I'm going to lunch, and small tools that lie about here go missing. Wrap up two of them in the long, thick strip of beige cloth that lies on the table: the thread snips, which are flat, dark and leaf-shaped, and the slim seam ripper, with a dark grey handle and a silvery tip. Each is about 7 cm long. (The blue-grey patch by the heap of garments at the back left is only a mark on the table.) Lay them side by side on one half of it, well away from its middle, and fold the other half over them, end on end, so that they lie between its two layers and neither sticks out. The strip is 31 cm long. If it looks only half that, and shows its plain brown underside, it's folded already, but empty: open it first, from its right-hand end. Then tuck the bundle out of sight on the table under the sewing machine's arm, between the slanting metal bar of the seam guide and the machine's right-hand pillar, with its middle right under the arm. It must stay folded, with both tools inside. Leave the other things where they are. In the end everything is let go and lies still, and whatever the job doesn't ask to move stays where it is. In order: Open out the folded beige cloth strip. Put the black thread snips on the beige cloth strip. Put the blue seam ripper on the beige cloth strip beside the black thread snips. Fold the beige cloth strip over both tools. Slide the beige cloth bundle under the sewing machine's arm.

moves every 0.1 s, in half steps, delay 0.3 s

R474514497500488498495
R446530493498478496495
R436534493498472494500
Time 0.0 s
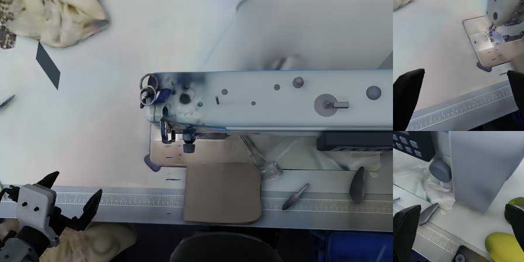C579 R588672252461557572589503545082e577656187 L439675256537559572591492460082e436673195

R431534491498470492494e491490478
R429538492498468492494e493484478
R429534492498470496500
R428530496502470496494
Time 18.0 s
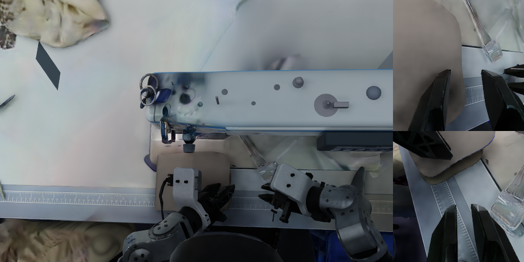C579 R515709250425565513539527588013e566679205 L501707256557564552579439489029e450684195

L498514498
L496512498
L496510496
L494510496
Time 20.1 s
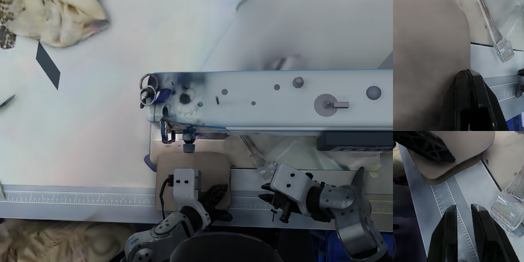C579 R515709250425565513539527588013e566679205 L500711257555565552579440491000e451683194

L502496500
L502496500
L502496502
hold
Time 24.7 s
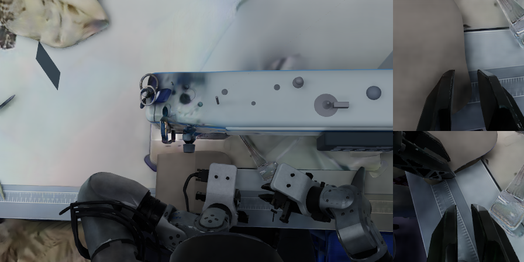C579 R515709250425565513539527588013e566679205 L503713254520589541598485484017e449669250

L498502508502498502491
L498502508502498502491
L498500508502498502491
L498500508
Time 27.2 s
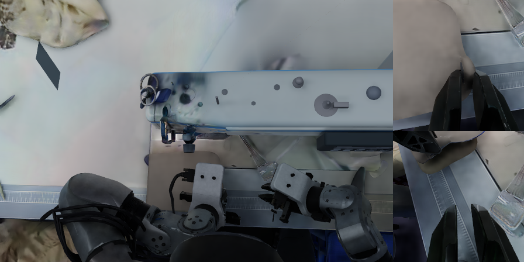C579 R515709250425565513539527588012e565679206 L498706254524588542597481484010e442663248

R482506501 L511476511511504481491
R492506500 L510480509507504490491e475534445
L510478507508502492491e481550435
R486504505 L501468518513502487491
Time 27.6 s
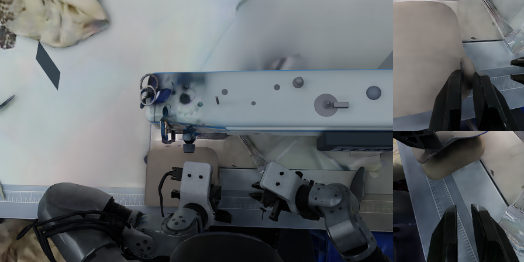C579 R509710250425565513539527588012e563680208 L496703256533583545594472483010e436662242

R474504505 L500452534523502481491
R468506506 L494450532523502477491e519576361
R470506504 L484448543529502479491
R468508504 L470458542527500487491
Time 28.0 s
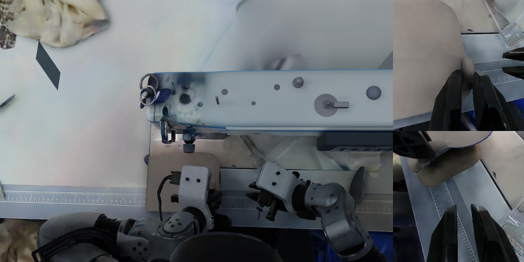C579 R507710251425565513539527588012e562681209 L498703252539583541592464485010e434671227

R466508506 L481468523515500481491
R466508506 L483470517511500479491e471466471
R468508504 L485474515507500480492e465458476
R470512504 L483472515506496470492
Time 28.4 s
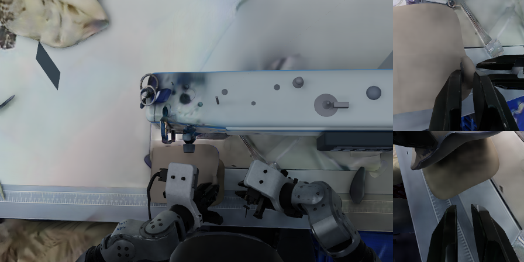C579 R503711251425565513539527588012e559683211 L496697256549573548587454481010e436678210

R472518503 L483470515506494462492
R480516503 L477478517507494472492
R484520501 L475478519509496480492
R488524501 L475478517507496482492e487468479
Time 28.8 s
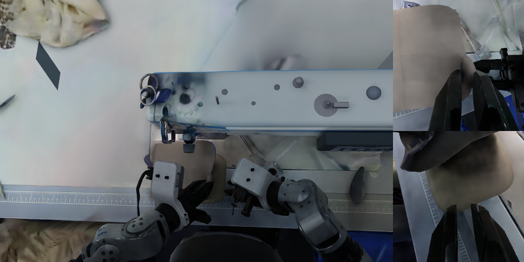C579 R498713252425565513539527588012e555684213 L493693257559563550579442481010e432673204

R490518501 L467482514505496488492e485464481
R494512500 L465480516508496494492
R498510498 L463482516508494498492
R500508496 L461486512506494500492
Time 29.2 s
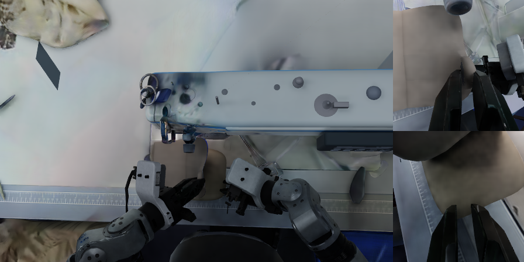C579 R495715253425564513538527588012e553685213 L488690258567554552570431481010e430667197

R502508496 L461488512504494500492
R500508496 L463488512504496502492
R500506496 L463488512504496502492e490468493
R502506496 L459488512506494502492
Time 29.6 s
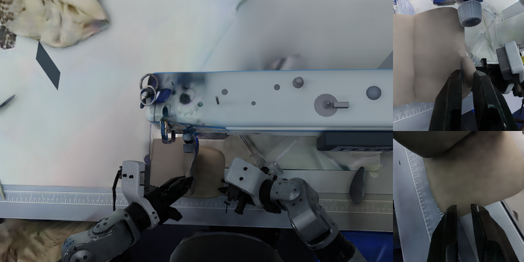C579 R495716253424564514539526588012e553685213 L483688259567551554569430482010e429662195

R502506496 L459488514506492500492
R500504496 L457486514506492502492
R500506496 L457488514504494504492e494470494
R502506496 L459488514504494504492
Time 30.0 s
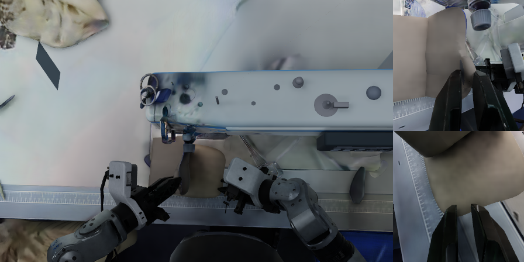C579 R495716253425564514539526589012e553685213 L478687259566551554569430483010e428658193

R502504496 L459486516506494502492
R502504496 L457486516506492500492e502494492
R502506496 L455488514506494502492e504498492
R500504496 L457490512506494502492
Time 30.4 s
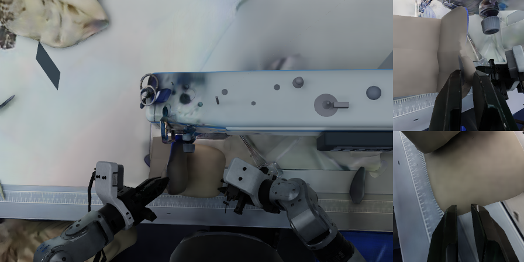C579 R495716253425564514539526589012e553685213 L472686259565552555569430484010e427653192

R502504498 L454494510504494506492
R502504498 L452496510504494510492
R500504498 L452498510503494512492
R500504498 L452498510503494514492
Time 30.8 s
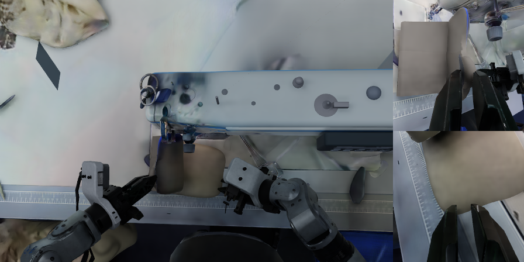C579 R495716253425565514539526588012e553685213 L467685260565551557569429485009e427652191

L452498508503494512492
L460496508502496510492
L460498508502496510492
L460500506503496512492
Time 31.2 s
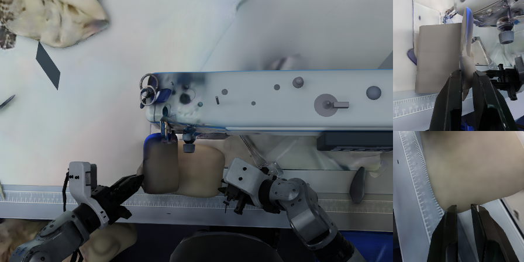C579 R495716253425565514539526588012e553685213 L461686260561554558572432487009e427651190

L456504504501496512492
L454502504503496512492
L452502504501496512492
L460500506503496512492
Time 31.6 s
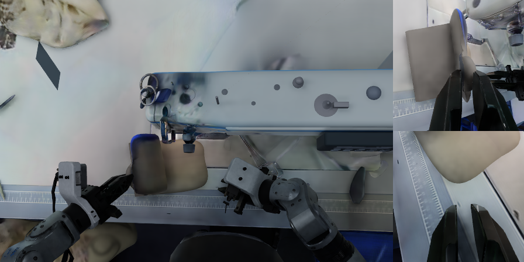C579 R495716253425565514539526588012e553685213 L455687260558557559576436488009e427650190

L462504504501496512492
L462508504499496514492
L456512502499494516492e500508502
L456512502499494516492e500510504
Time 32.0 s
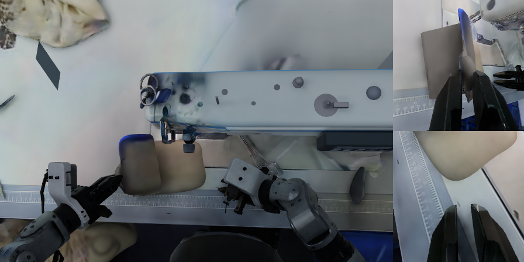C579 R495716253425565514539526588012e553685213 L451688260555559559578439489009e427649190

L456512502499496516492
L464508504499496512492
L464508504499496512492
L464512504499496512492
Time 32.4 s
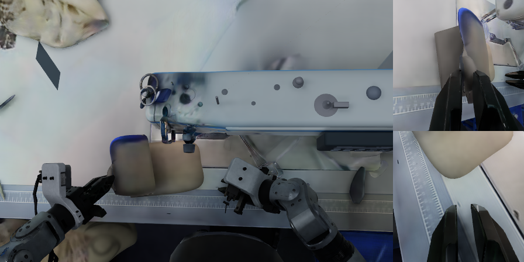C579 R495716253425565514539526588012e553685213 L445691260549565558583444492009e427650191

L462516502497496516492
L460516502497496516492
L460516502497496516492
L462512504499496514492
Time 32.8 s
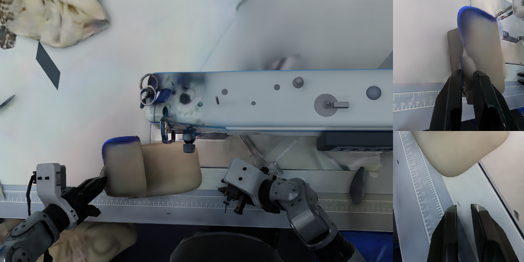C579 R495716253425565514539526588012e553685213 L442694260545568557585448494009e426650191

L466514504499496514492
L466516504497498514492
L464520504497496516492
L462520502497496516492e498510508
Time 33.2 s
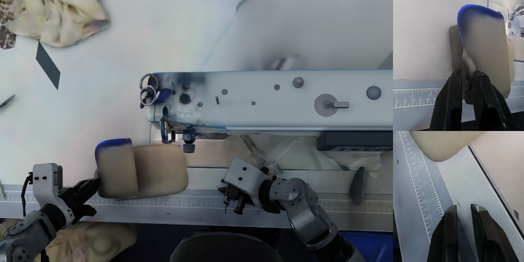C579 R495716253425565514539526588012e553685213 L437698259540573556589454497009e426650192

L462520502497496516492
L466516500497496514492
L468518500495496514492
L470518502495496514492
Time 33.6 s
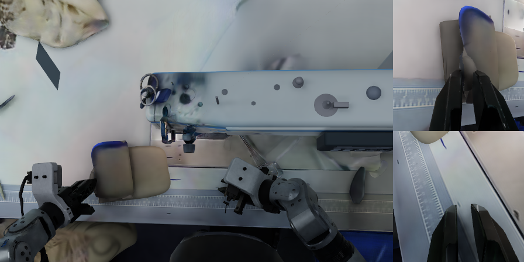C579 R495716253425565514539526588012e553685213 L433702259534577554591460499009e426651194

L468520502495496514492
L468518502497496514492
L470516502497498514492
L470514504497498514492
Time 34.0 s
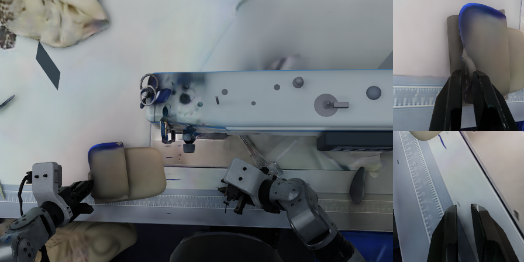C579 R495716253425565514539526588012e553685213 L431706259530581551593464502009e425652195

L470512502497496514492
L474508501499496510492
R500500498 L476506503499498510492
R500498498 L476506503498498508492
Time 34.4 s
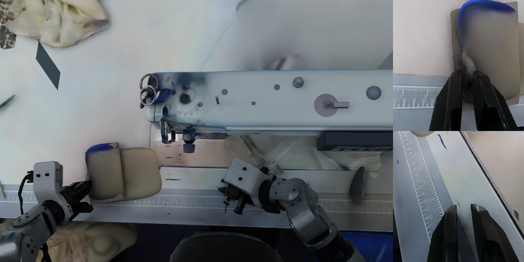C579 R495716253425565514539526588012e553685213 L429710259526583549595468503009e425653196

R500496498 L474508501499498510492
R500494498 L474510499499496510492
R500494498 L472510497497496510492
R498492500 L472510495497496510492
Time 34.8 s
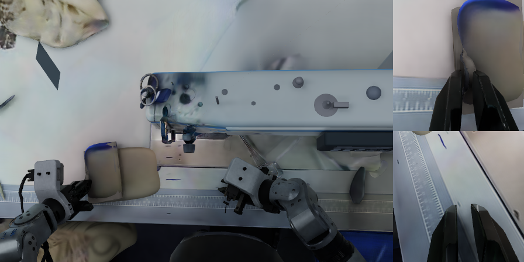C579 R495716253425565514539526588012e553685213 L428711259526583549595469503009e425653197

R498492500 L472512491495496510492
R498490502 L470514492493496512492
R496490502 L469516490493496512492
R496488502 L469518486491494512492
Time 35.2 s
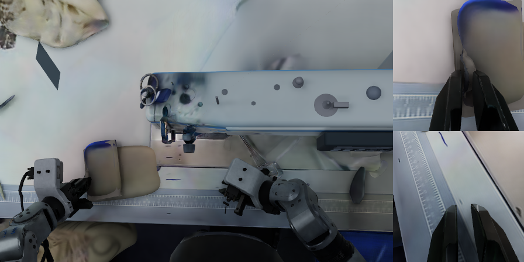C579 R495716252426566513540527588012e553685213 L428711261526583550595469502009e425654198

R496488502504498504500 L469520482491494510492
R494488504506498504500 L469520480489494511492
R494484504506498504500 L469518478489494513492
R494482504504498504500 L471518475489494513492
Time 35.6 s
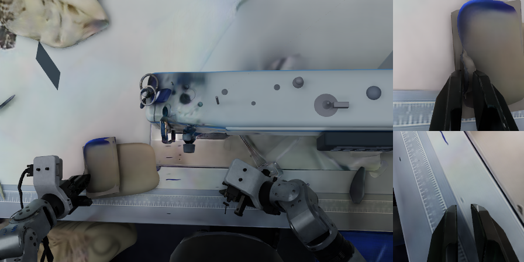C579 R496716252426567513540528587012e553685213 L427711262526582551595469501009e424654199

R496484502 L471518475489494513492
R496486502 L471518475489494513492
R496484504 L471518475489494511492
R496488504 L471518475489494511492
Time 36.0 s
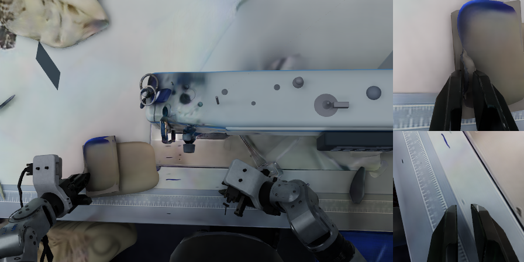C579 R495715252426566513539527588012e553685213 L427711263526582552595469500009e424654199

R498490504 L471518475489494511492
R498492504 L471518475487492513492
R498492504 L471518475487492513492
R496492504 L473518473487492511492
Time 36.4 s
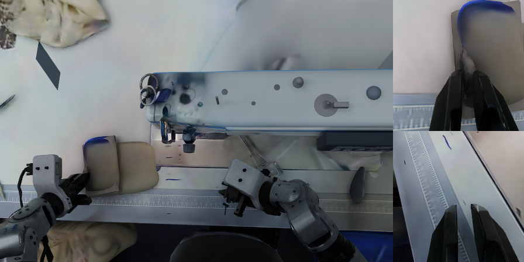C579 R495714252426566513539527588012e553685214 L427711263526581552595469500009e424654199

R496492504 L473518473487494511492
R498494504 L473518473487494511492
R500496502 L473518473489494511492
L473518473489492511492
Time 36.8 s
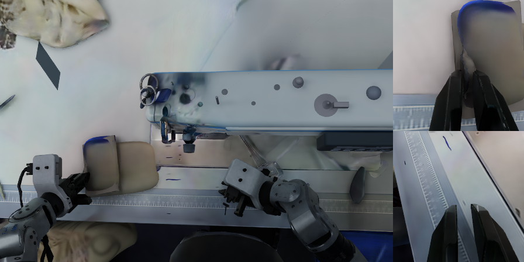C579 R495714252426566513539527588012e553685214 L427711263526581552595470500009e424654199

L473518473487492511492
L473518473487494511492
L473518473487494511492
R496498500 L481510477487494511492
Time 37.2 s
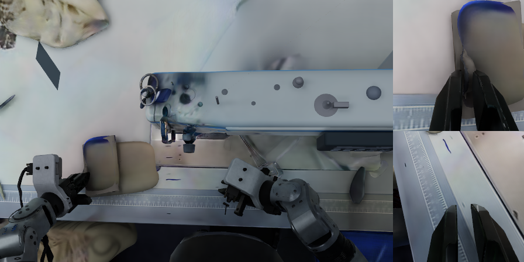C579 R495713253425565513539526588012e553685214 L427711263526581552595470500009e424654199

R492496502 L489502479487496511492
R492494502 L497494480489498511492
R492496500 L497494482490500506492
R494498498 L505492488492502506492
R492498500 L512490491494502504492
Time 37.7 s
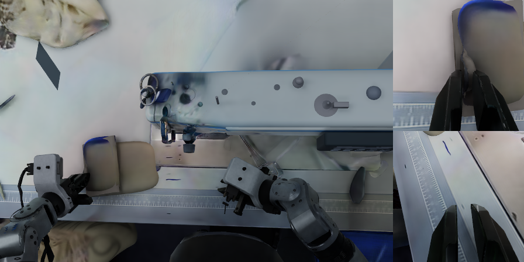C579 R494712253425565514539526588012e553685214 L427711262523584550596472502009e424654199

R492496500 L520488495
R492496500 L520486499500502502492
R494498498 L520488501502502502492
R496500498 L522490501502504502492
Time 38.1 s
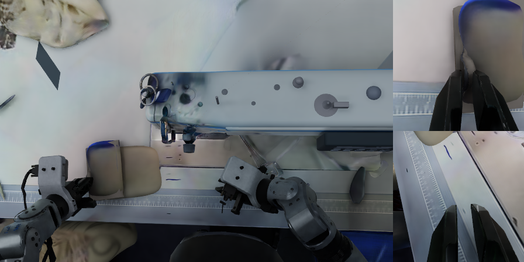C579 R493711253425565513539526588012e552685215 L431710260523586545597474501009e424653198

L524490501
L526492501502504504492
L526492501
L516494501
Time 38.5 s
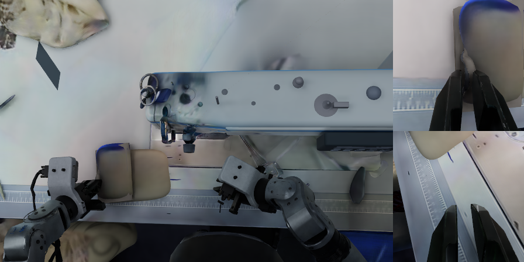C579 R493711253425565513539527588012e551685216 L436710259524586545597474499009e425654197

L518496501502502500492
L520496501502504502492
L526494501502504502492
L528494503502504502492
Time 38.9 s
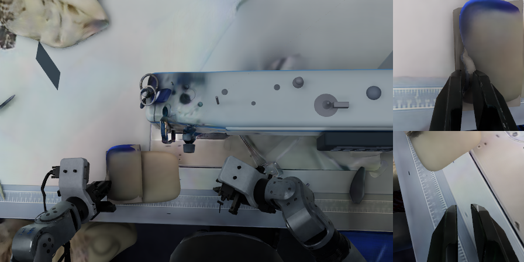C579 R493711253425565513539527588012e551685216 L440709258524586544597475498009e425654197

L530494502502504500492
L520494503
L518494501502502502492
L520496503502502502492
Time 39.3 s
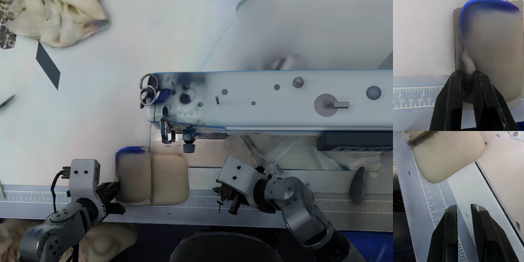C579 R493711253425565513539527588012e551685216 L445709258525587543597475495009e426655196

L528496503502504502492e504516502
L528496501e504518502
L526496499502504500492
L520496497
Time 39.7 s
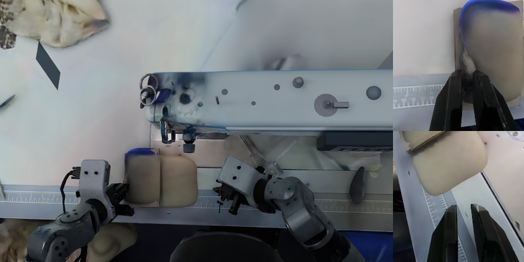C579 R493711253425565513539527588012e551685216 L451709257526587543596475492009e426657197

L518496499500504502492
L516496501
L516496501
L514498501
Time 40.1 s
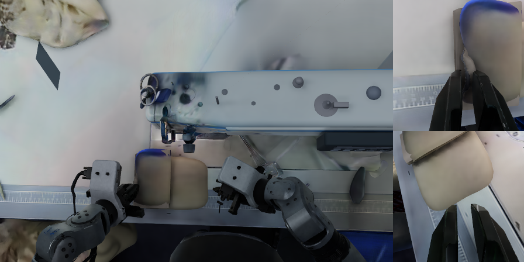C579 R493711253425565513539527588012e551685216 L455709256527586542596474490009e426659197

L512496503502502500492
L510496503
L510496503
L508498504
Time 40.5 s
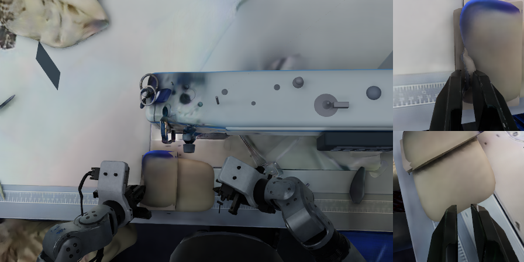C579 R493711253425565513539527588012e551685216 L458709256527587541596475489009e426659198

L508498504
L502498504
L502496504502500502492
L502496504
